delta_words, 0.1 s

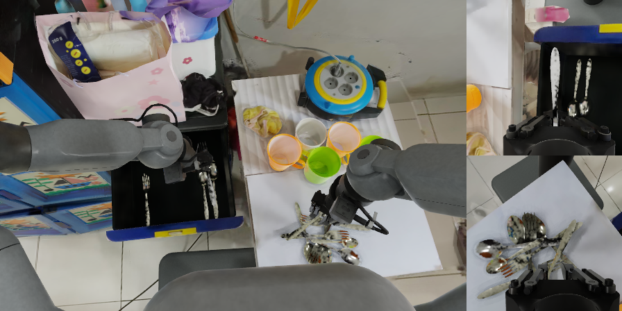R 207 910 178, -13 99 -9, -86 -7 50, 24. L -71 951 324, 30 95 10, -94 32 -16, 8. Camera 976, 0 93 36, 100 0 0

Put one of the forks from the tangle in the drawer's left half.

R left 3 cw 3 tipleft 1 open 1 L left 4 down 1 away 4 tipaway 0 close 8
